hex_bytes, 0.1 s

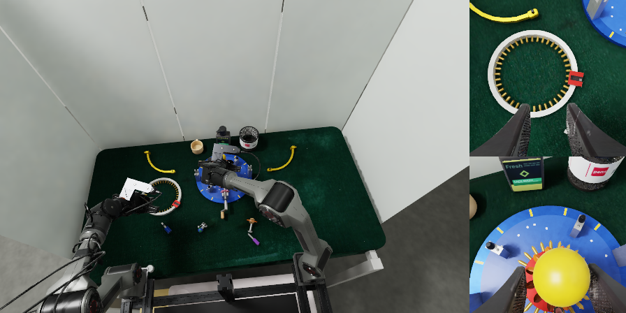R -63 913 539, 12 77 63, 98 -1 -17, 48. L -332 869 366, 16 82 55, 95 1 -30, 29. Camera 1051, -1 85 53, 100 1 0

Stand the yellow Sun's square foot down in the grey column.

8057FD7F6800800800A06800800800800800800B3A
